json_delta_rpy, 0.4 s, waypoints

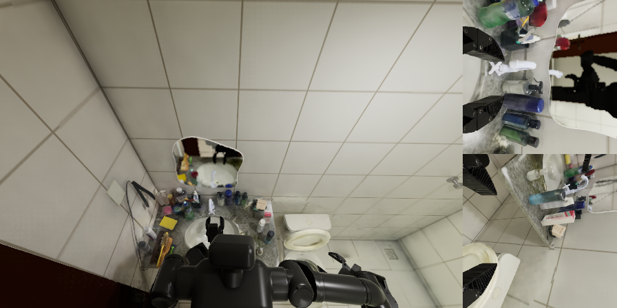R 173 -529 123, 70 56 -44, 62 -78 0, 105. L 378 105 184, 92 6 -39, 6 -100 0, 59. Camera -99 9 1309, 68 0 -73, 1 -100 1

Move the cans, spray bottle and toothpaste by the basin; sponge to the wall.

{"right": {"position": {"x": 0.1, "y": 0.1, "z": -0.2}}, "left": {"position": {"x": -6.9, "y": 58.2, "z": -9.0}, "rotation": {"roll": 0.2, "pitch": -1.2, "yaw": 11.0}, "grip": 0.57}}
